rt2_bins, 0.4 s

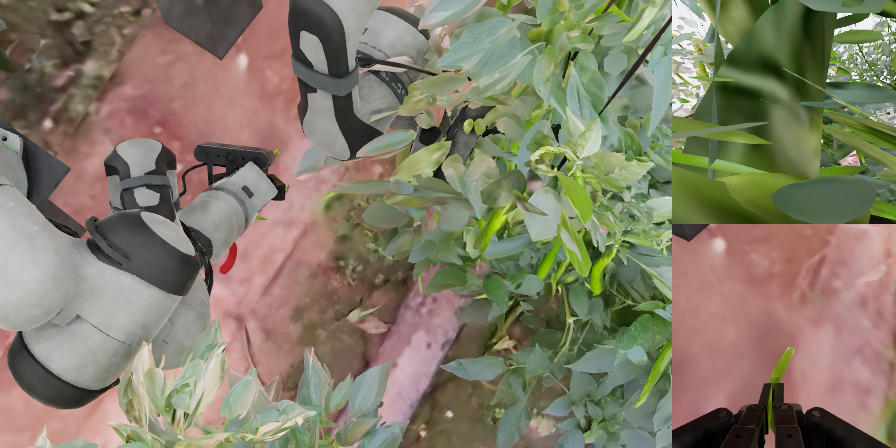R 220 39 38, -13 58 -81, 90 41 15, 6. L 662 146 490, 99 4 11, 8 -91 -41, 9. Camera 566 -231 1431, -13 19 -97, 82 57 0

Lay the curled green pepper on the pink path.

0 128 128 128 127 128 129 178 128 128 128 128 128 128 254
